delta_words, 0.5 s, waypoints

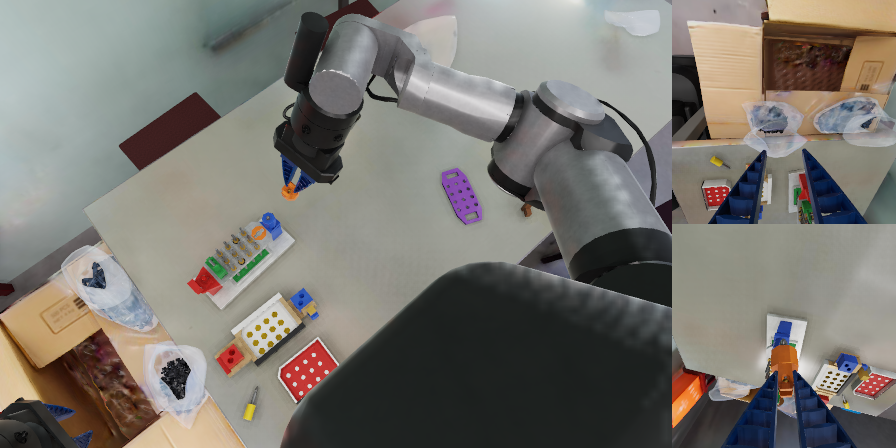R -76 695 342, -32 94 -13, 77 18 -61, 14. L -373 696 -41, -6 99 14, -71 -14 69, 35. Camera 886, 0 93 36, 100 0 0

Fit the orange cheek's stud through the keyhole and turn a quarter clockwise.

R left 70 down 34 near 39 tipnear 16 cw 5 close 14 L right 0 close 1
